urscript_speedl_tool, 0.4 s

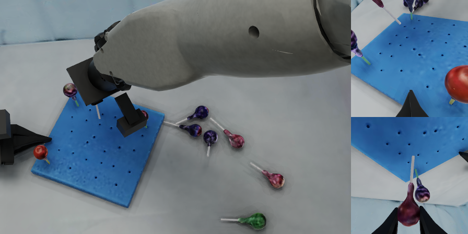R -146 650 391, -39 88 27, -79 -17 -59, 24. L -250 743 327, 88 43 22, 17 14 -97, 0. Camera 770, 0 89 45, 100 0 0

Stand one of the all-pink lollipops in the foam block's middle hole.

speedl(in_tool([0.029, 0.059, 0.013, -0.02, -0.18, -0.50]), a=5) # right
rq_move(222) # right
speedl(in_tool([0.001, 0.000, 0.000, 0.00, 0.00, 0.00]), a=5) # left
rq_move(255) # left
